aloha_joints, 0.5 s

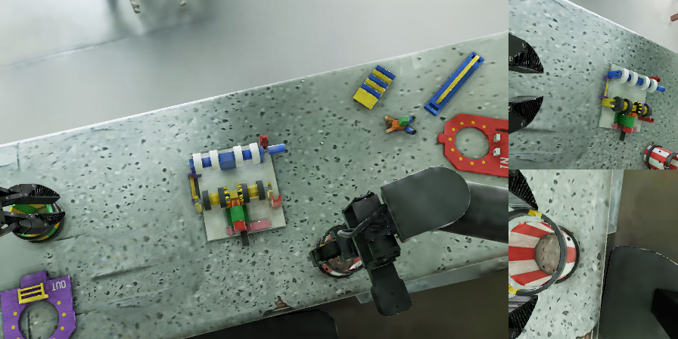R joints -88 -71 104 -134 26 -33 74, 257 -212 88, 1 0 -100, -16 99 0, 95. L joints -101 90 -97 -119 43 34 -61, 401 301 212, 14 -56 -82, -97 -25 0, 26. Camera 148 -13 1018, 31 -5 -95, -17 -99 0
[-1.762, 1.567, -1.694, -2.069, 0.756, 0.589, -1.065, 0.25, -1.541, -1.243, 1.824, -2.343, 0.447, -0.573, 1.284, 0.90]

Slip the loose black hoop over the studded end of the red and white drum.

[-1.762, 1.567, -1.694, -2.069, 0.756, 0.589, -1.065, 0.26, -1.536, -1.226, 1.828, -2.333, 0.461, -0.593, 1.275, 0.51]
